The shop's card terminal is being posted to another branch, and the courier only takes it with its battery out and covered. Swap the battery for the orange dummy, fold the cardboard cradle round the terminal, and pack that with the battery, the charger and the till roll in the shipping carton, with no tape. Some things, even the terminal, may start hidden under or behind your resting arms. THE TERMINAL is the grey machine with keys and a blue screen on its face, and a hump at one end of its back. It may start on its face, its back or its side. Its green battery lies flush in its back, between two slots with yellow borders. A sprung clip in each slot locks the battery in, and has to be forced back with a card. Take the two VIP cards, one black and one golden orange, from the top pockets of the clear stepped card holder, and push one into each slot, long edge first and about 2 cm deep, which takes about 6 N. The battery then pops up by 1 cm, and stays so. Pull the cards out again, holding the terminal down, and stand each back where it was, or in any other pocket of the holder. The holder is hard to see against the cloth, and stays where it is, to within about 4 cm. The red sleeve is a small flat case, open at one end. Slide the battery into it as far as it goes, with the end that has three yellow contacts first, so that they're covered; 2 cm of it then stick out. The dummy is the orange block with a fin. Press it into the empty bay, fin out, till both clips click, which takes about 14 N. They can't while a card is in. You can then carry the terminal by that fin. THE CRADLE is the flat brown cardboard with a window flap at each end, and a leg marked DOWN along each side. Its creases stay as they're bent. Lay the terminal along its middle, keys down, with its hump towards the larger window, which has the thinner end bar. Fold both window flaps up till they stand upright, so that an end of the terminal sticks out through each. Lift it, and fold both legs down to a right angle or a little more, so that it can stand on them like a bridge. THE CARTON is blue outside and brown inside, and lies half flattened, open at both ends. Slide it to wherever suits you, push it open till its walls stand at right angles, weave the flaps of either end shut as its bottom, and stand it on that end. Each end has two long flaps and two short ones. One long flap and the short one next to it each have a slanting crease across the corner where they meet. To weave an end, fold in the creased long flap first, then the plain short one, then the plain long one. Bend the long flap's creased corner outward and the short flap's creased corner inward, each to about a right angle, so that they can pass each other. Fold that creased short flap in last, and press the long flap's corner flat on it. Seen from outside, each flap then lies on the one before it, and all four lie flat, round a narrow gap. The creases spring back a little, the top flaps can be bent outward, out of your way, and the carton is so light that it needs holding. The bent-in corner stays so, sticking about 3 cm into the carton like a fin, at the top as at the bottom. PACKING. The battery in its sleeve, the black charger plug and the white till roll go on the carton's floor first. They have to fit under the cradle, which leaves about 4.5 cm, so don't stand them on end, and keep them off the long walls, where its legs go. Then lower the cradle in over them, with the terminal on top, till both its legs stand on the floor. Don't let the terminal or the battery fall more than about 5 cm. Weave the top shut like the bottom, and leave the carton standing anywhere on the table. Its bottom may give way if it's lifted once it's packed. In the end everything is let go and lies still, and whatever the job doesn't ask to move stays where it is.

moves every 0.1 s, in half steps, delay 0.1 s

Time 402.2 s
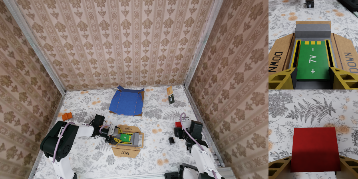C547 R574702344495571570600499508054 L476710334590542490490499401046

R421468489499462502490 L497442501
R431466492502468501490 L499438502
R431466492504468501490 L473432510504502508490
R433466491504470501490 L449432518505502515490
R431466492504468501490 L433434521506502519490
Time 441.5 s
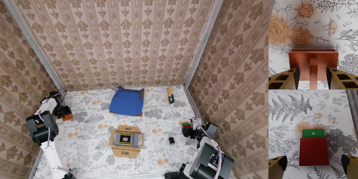C547 R595707347497571571600499506080 L364715379493599515590499544040

hold
L501502503502500501460
L501502503502500501460
L500502500500500500484
L501502498500500500492
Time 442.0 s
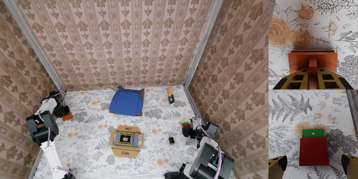C547 R595707347497571571600499506080 L364715380493599516590499544008

L500500500500500500492
L502500501500500500492
L501500498
L501500498
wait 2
R479488493499492502500 L501490498
R460478486501484503500 L501480498
R436468477503472503500 L501466498
R419468471503464503500 L501450498
R411478468500462506500 L500440500
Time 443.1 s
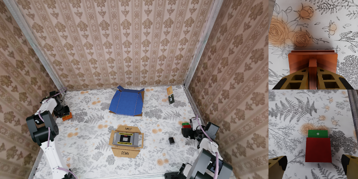C547 R591702345493569572599497512080 L364715380493599516590499544009

R402486465497460509500 L522430491499504502492
R398490459497458509500 L548428479497506501492
R403492461497460509500 L559428470497508501492
R408494461497462509500 L578424466499510502492
R410500460494464511500 L584428462499510504492
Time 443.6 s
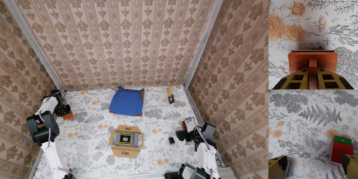C547 R576696341477567571594497534080 L369710379493599515591500540009

R408500459494462511500 L586436456497508503492
R429504466495472509500 L561448465497504503492
R430504464495472509500 L560454464497504503492
R426504463495470509500 L563456459497504503492
R417502460497466509500 L576454453496506505492
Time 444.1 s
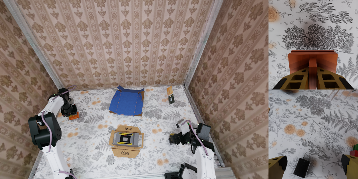C547 R564693336463566565586498551080 L384705374493599513594502534009

R434506466495474509500 L563452465501506504492
R436510465495474509500 L565450468501506503492
R431512461493472508500 L565454461499504504492
R420512457495466509500 L574456454497506503492
R437514463493476508500 L558458461
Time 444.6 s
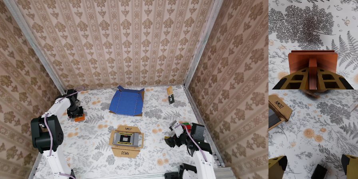C547 R552690332451564559575496567080 L398703369492599512596504528009

R439520461490478509500 L562458458497504503492
R438524461488478509500 L561460454496504505492
R428524457488472509500 L573462445494504504492
R448524467489482507500 L559462453497504503492
R458524474490486505500 L558462455497504503492
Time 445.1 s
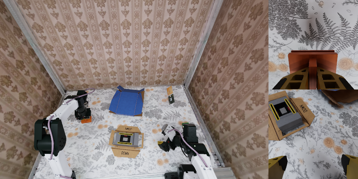C547 R540689326439562549561496579080 L411701365492599510597506522009

R462524480492488504500 L557464452496504505492
R456524480497486503500 L566464445494504506492
R471522487497492501500 L553466451494504504492
R480522495498496499500 L553464451494504504492
R487520500 L554466449494502504492
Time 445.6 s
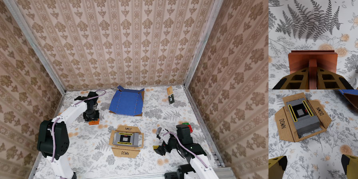C547 R530690321431561538549500587080 L427699360492599509599507514009

R485524499499498497500 L564464444494504504492
R490526499 L552464450494504504492
R497524503 L552464450496502505492
R501522503 L551462452496502505492
R501522503 L562460452496504505492
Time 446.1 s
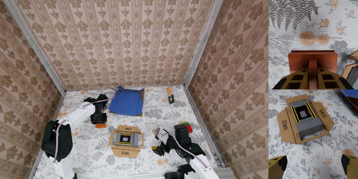C547 R528690320429560537546499589080 L440699353490599507599509508009

R502522501 L551460459
R502524501496504499500 L551460463499502504492
R501522503 L553464464496502505492
R502524501497504497500 L563468459494504504492
R501522503 L551474465494504506492
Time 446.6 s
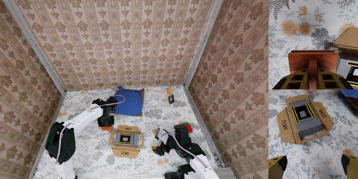C547 R528690321430560537546499589080 L452697348490599507599510504009

R501520503 L548484460491504507492
R502522501 L551488459488502509492
R502520501 L562486456490504509492
R502522501 L548484462491504507492
R502522501496504499500 L547486457491504507492
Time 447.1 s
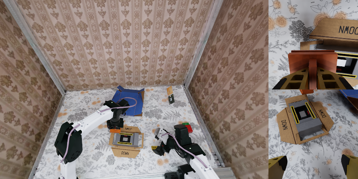C547 R528690321430560537546499589080 L468695343490599506599510496009

R502522501496504499500 L542486460490502509492
R502522501496504499500 L546488461491502507492
R502522501496504499500 L544490460491504507492
R502522501496504499500 L524488464490502509492
R502518501 L512494472491500507492
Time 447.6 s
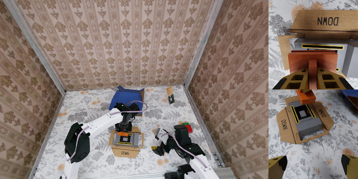C547 R528691320430561537546500589080 L480696338489599506599511491009

R501508504 L502502475491498507492
R499504504 L502506477491498507492
L504508478491500507492
L501504479492500506492
L500502483494500504492
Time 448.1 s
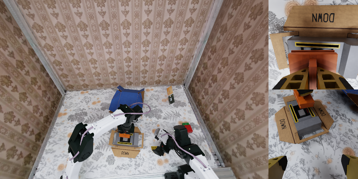C547 R528692321430561538548500588080 L482699336487599504599513490009

L499502485495500502492
L496508486
L496510486
L496508486
L500502487
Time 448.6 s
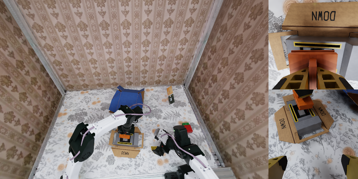C547 R528693321430561538548500588080 L482700336486599503599514490009

L500500487
L500500487
L498500487
L498500487
L498500487
L498500487
L498500487
L498500487
L498500487
L498500489
L495500490
